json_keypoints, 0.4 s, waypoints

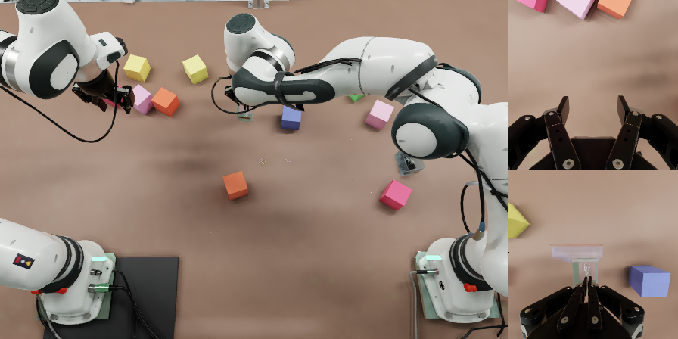R 493 51 62, -2 -1 -100, -13 -99 1, 6. L 380 391 241, 0 0 -100, -12 -99 0, 63. Camera -95 17 1036, 35 1 -94, 0 -100 -1
{"right": {"points": [495.1, 51.6, 181.8, 494.4, 63.8, 61.7, 491.1, 37.8, 61.9]}, "left": {"points": [380.1, 390.2, 361.2, 375.0, 349.5, 241.0, 384.5, 431.7, 241.3]}}

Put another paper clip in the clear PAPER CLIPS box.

{"right": {"points": [499.1, 56.9, 181.6, 500.5, 67.0, 61.5, 497.4, 45.2, 61.7]}, "left": {"points": [380.1, 390.1, 361.2, 375.0, 349.8, 241.0, 384.5, 431.3, 241.3]}}
